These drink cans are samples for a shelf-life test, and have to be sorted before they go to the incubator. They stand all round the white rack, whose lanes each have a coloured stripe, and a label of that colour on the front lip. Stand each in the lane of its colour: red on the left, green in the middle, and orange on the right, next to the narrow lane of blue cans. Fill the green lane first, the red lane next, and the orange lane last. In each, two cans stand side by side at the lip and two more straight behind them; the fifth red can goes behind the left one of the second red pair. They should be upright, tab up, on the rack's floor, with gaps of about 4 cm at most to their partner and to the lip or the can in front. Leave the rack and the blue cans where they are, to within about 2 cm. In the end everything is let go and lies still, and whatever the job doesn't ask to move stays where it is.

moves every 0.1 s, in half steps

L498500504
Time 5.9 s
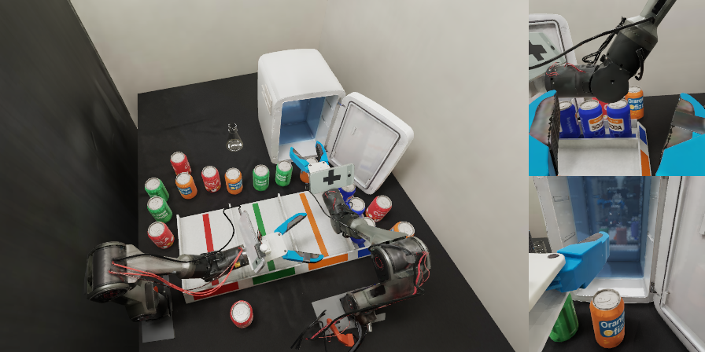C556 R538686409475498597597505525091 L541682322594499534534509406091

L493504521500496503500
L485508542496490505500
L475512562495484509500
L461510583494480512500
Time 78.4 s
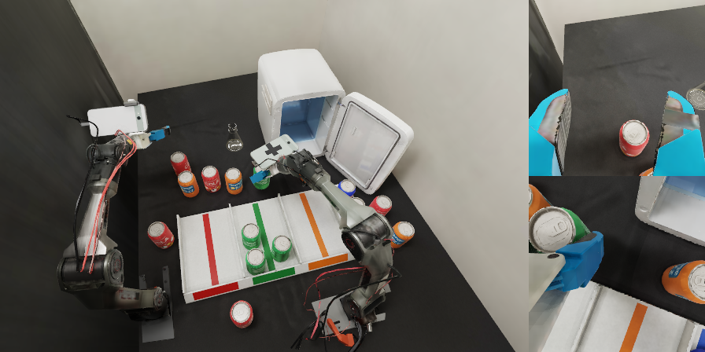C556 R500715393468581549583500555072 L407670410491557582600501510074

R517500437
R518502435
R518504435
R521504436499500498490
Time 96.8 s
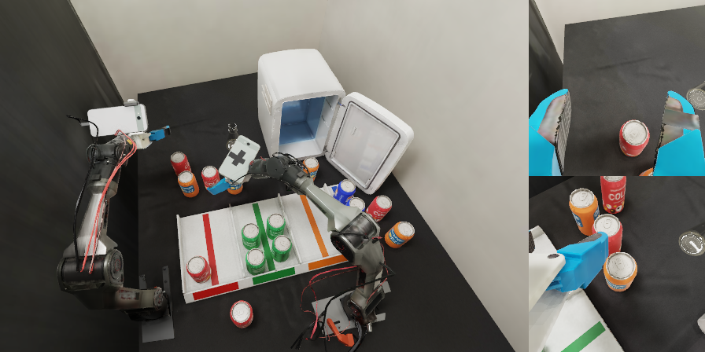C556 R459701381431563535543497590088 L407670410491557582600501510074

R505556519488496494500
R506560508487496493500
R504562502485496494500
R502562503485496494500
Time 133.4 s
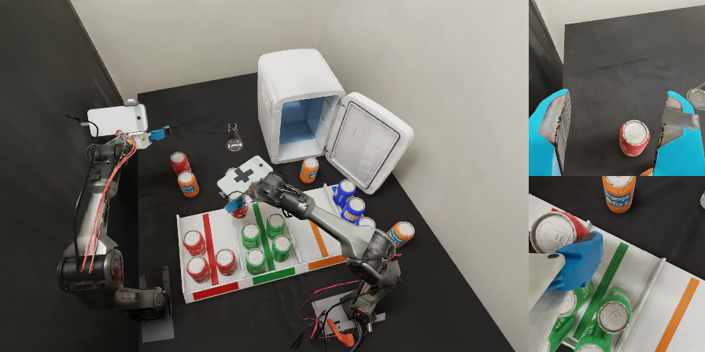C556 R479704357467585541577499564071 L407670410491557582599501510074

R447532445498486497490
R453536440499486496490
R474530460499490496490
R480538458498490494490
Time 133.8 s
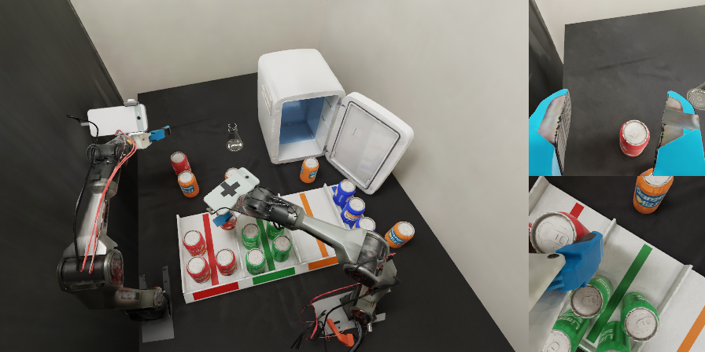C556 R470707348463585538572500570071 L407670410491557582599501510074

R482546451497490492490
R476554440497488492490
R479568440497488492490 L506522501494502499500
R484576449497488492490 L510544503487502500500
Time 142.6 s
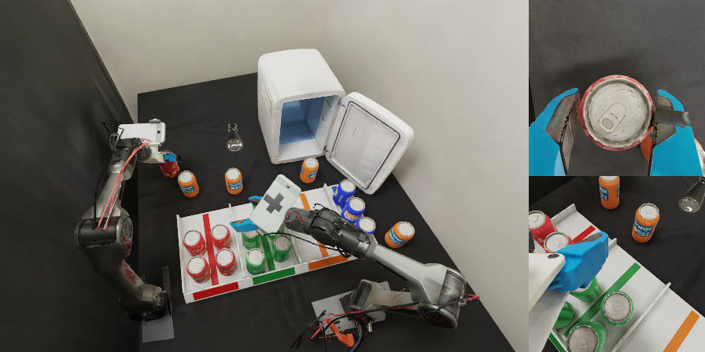C556 R485689340434560546556498583088 L408709408497584553600502503058

R510504447496488495500 L475500431492498503490
R511504449496488495500 L486508423490500503490
R512504443496488495500 L491512413490500503490
R509504450498488494500 L496514422490500503490
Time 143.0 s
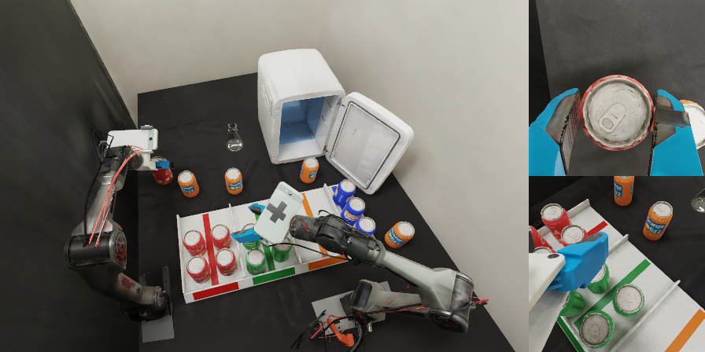C556 R486688332432561541550498586088 L405706397495585553600504504058

R510502447498488494500 L504514421490502503490
R512502443499486496500 L512514415490502503490
R510502451498488497500 L511516426490502503490
R513504452499488496500 L522520424490502503490
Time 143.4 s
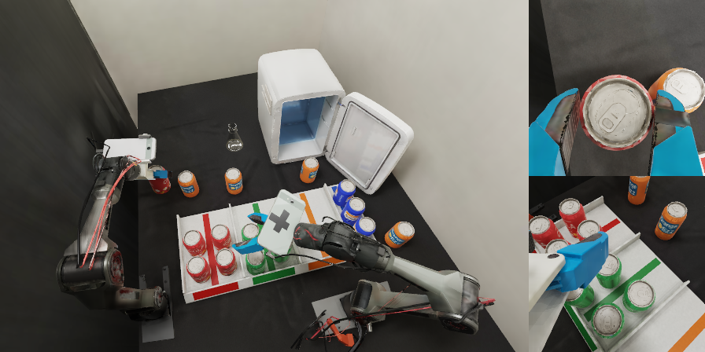C556 R487686324430561536545498589088 L406705386494585552600506503058

R513504445499486496500 L536522422490504500490
R510504451499488496500 L534522433492502499490
R512504450499486496500 L543524434492504499490
R514502446499486496500 L550524434492504499490
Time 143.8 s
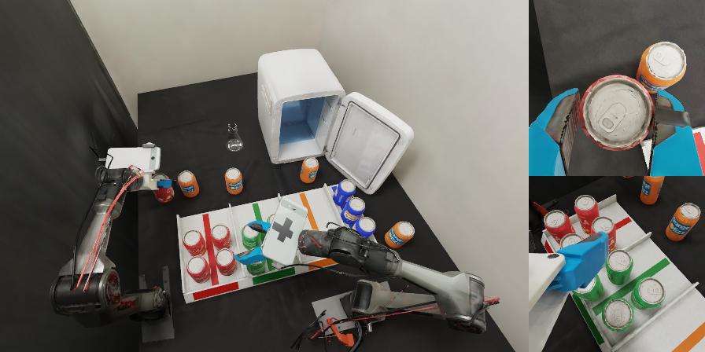C556 R488685316427561531538499592088 L412705377495585552600506500058

R513504455499488496500 L541524443492504499490
R513504452499486496500 L545528440490504497490
R514502446499484496500 L551530435490506497490
R513504455499486496500 L543530444492506499490
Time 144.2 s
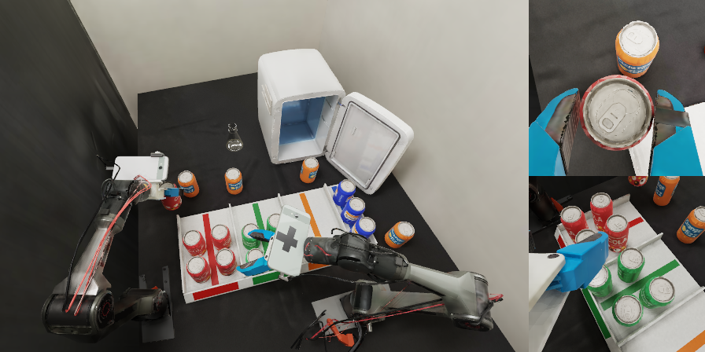C556 R489684308425561525531499595088 L421705369498585552600504497058

R514504449499484496500 L547534443492506499490
R513502442499482496500 L551538442493508498490
R513504452499486496500 L540534454494506499490
R514502449500484497500 L544540456496508498490
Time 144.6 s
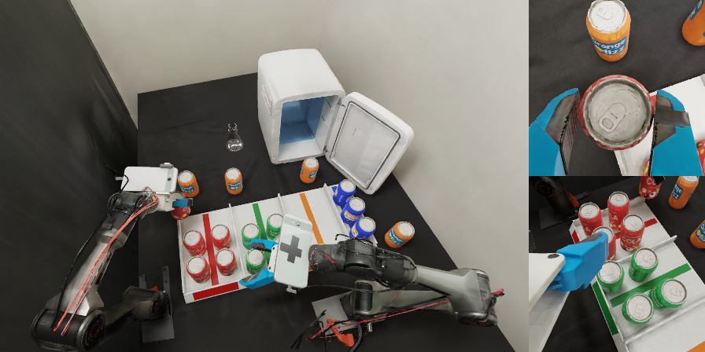C556 R490683300423561519523499597088 L429708361502586551600502492058

R516500445500482497500 L551544458499510498490
R513502455500486497500 L540538467497508500490
R515502451500484497500 L531550471494506499490
R516500442500482497500 L526560475496506501490
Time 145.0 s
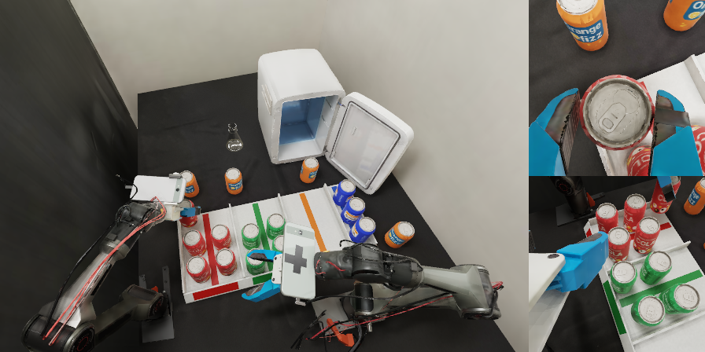C556 R492682291421560511513499599088 L436713356506585552599501487058

R519500437502478499500 L517564482
R521500436502478499500 L506562488
R521498436502478499500 L496554488494500502490
R520498431502476499500 L493550485492498503490
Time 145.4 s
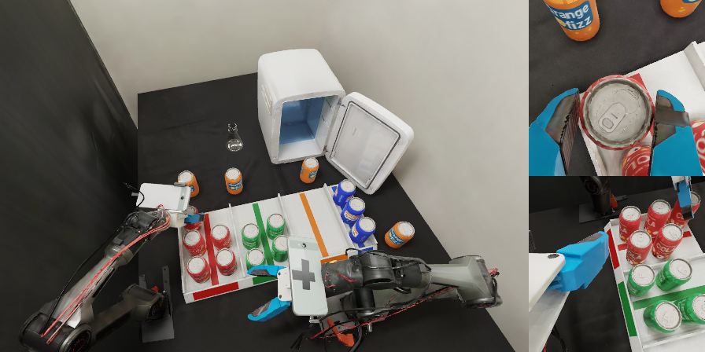C556 R494680279419559500500500600088 L438720354507585551599501485058

R521498436503476500500 L490548477488498504514
R519496437501476502500 L486546473485498507508
R519496437501476502500 L485536468485500507505
R520496434501474502500 L483534458482498509500
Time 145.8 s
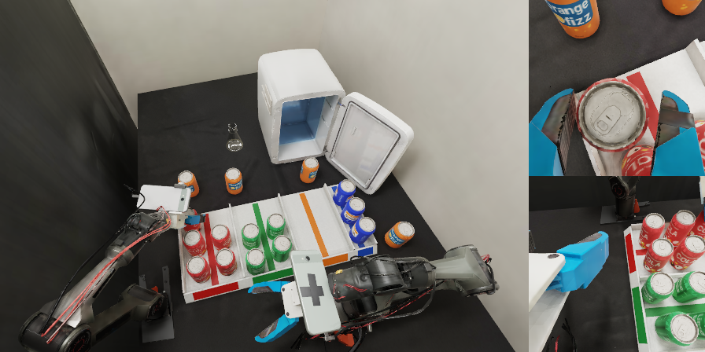C556 R497678268419557489486500599088 L438721354507585551599500486066

R514500456501482502500 L484514457485498507500
R508502478503492500500 L488498459486498505500
R504504492 L492476463488500504500
L497468464488500504500
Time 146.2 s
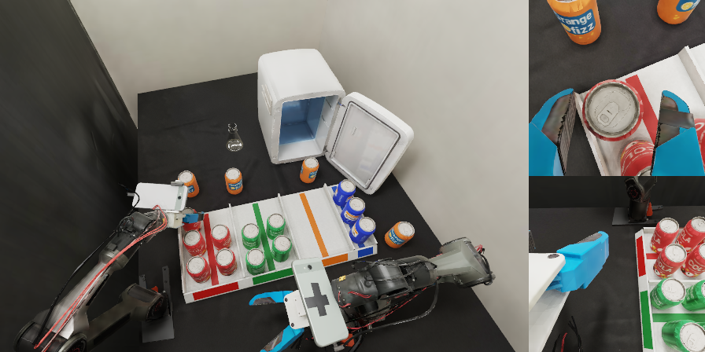C556 R498678263419557484480500598088 L438712353508584554599500486066

R499504506 L499474463485502504500
R499502506 L504488469484504505509
R499502506 L509502475484506505509
R500502503 L512512480482506506500
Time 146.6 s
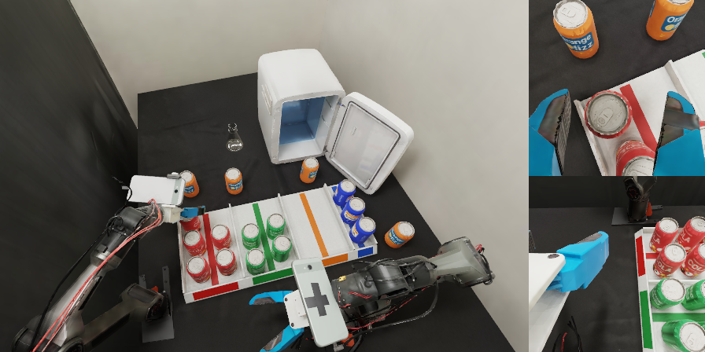C556 R498678263419557484480499598088 L440702353510582556599499484074

R498502504 L511520481482506506500
L508530481481504508500
L504536479479504509500
L501540479479502509500
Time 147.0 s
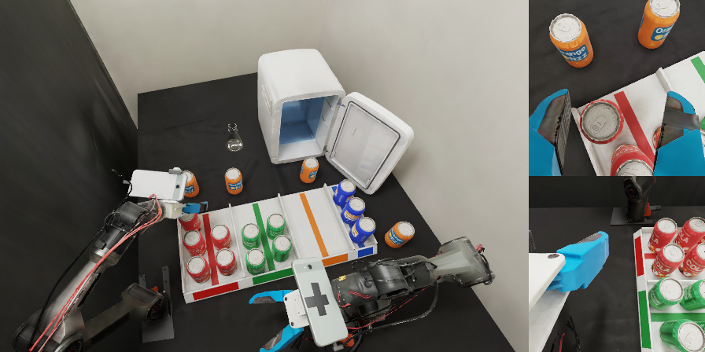C556 R498678263419557484480499598088 L443697355512581557598498482074

L500540480479502509500
L501542479479502509500
L501542479479504509500
L498546478481502508500
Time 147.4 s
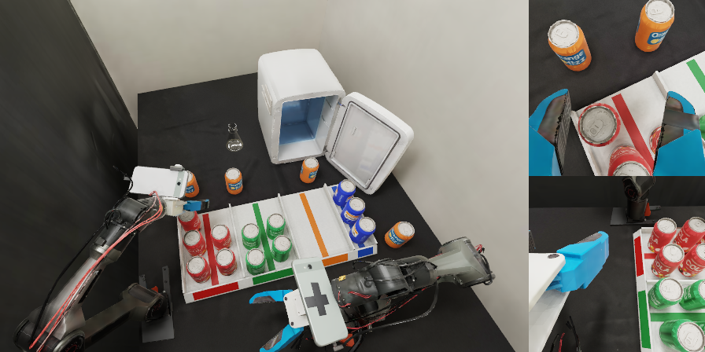C556 R498678264419557485480499598088 L444695356513581557598498481074

L494550476479502509500
L493552475479500509500
L493552475479500509500
L493554475479500509500
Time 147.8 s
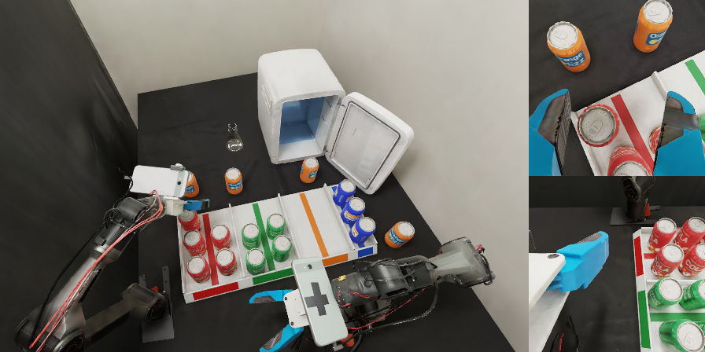C556 R498678264419557485480498598088 L444695356513582556598499480074

L492554476479500509500
L494546479482500506500
L495532484488500504500
L497520490494500502500
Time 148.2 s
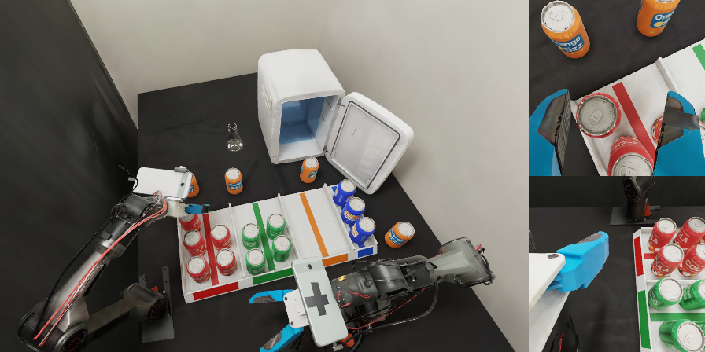C556 R498678264419557485480498598088 L444700353510586550598500480074

L498510494
L499504498
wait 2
L506498505
L523490523503506498500
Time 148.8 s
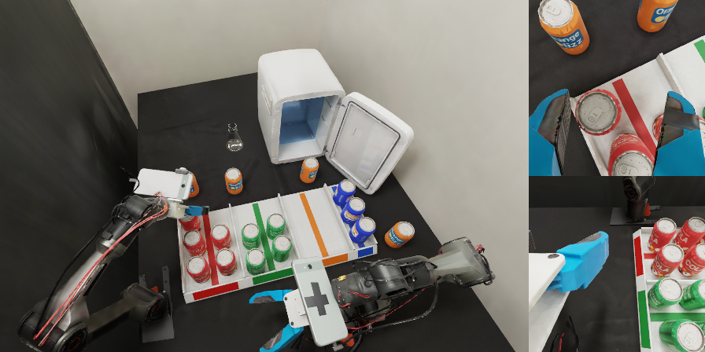C556 R498678264419557485480498598088 L444702353510587549598500480074

L548480546508512497500
L580464577514518495500
L612452603518524491500
L640448619523528487500
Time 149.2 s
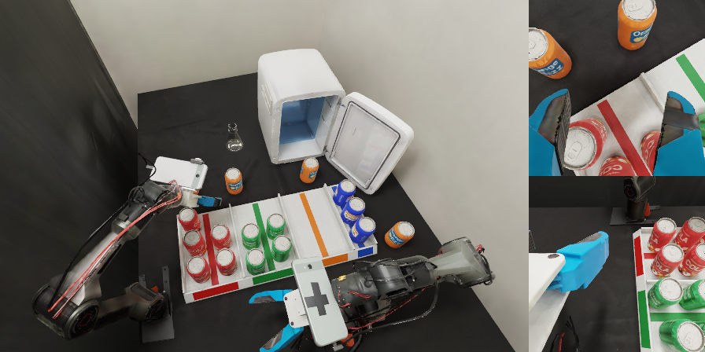C556 R498678264419557485480498598088 L456700364516585550595499470074

L665452628525532486500
L683458629526534485500
L698468628528534484500
L706476619529534482500
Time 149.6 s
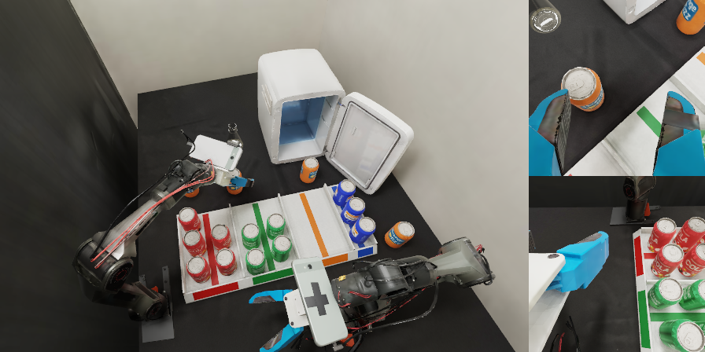C556 R498678264419557485480498598088 L486698384531578554588498452074

L709486606529532482500
L707494590529530482500
L697500575527528482500
L682504559525526483500
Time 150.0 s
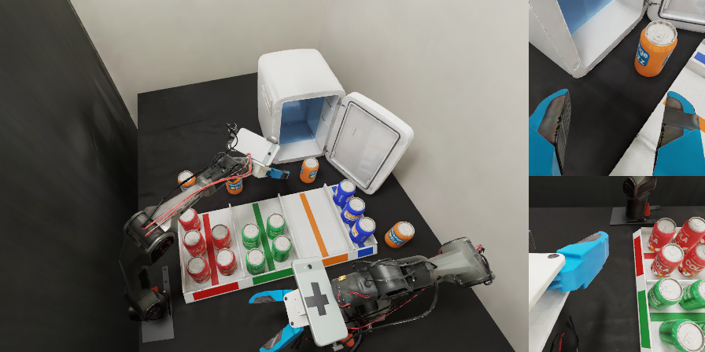C556 R498678264419557485480498598088 L519704397546570555578498437074

L660504546522522483500
L634500533521518484500
L604490523519514485500
L570478519516508488500
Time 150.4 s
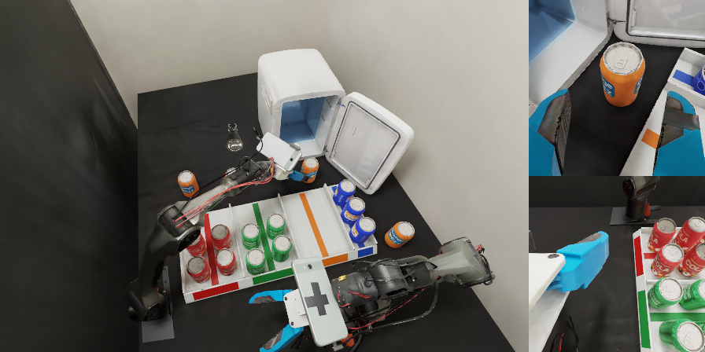C556 R498678264419557485480498598088 L539712401555564554571499429074

L539468515513504490500
L519460515510500490500
L511458514508500491500
L510460513508500491500
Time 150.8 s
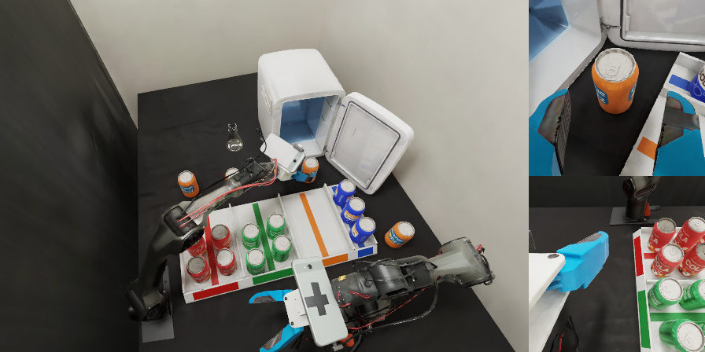C556 R498678264419557485480498598088 L541712401556563554570499428074

L509462511508500494500
L507462512508500494500
L506468511506500495500
L503478508505500496500
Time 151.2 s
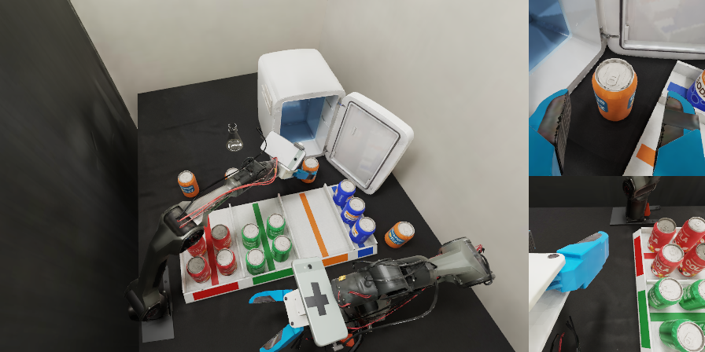C556 R498678264419557485480498598088 L543709402558560555570499428074

L501486504
L497492502
L497494502
L498494501
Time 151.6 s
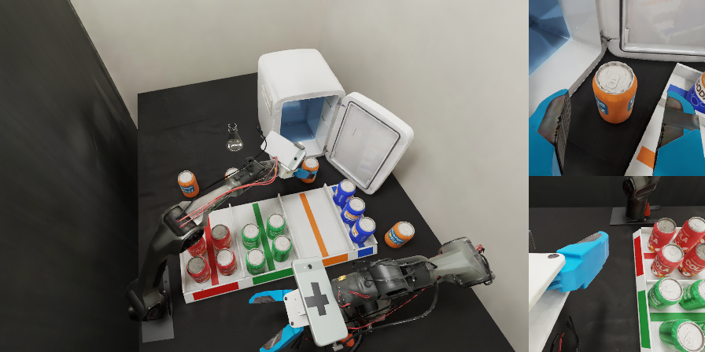C556 R498678264419557485480498598088 L543708403558560556569500428074

L500494500
L500496500
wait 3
L511512511
L523526523502500499500
L530546530
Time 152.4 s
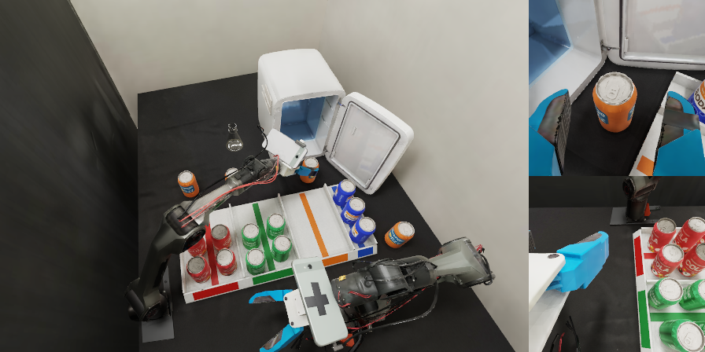C556 R498678264419557485480498598088 L545707405559557557569500428074

L530570530
L528580529496500505500
L525580529496500505500
L521570524496500505500
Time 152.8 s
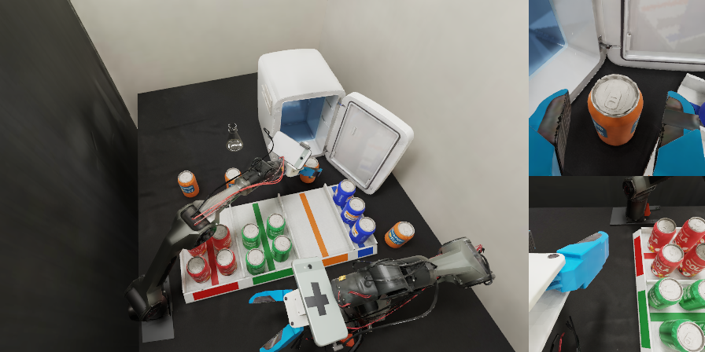C556 R498678264419557485480498598088 L550715410559557557569500428074

L518564519495500506500
L511558514495500506500
L506552511495498506500
L503546508496498505500
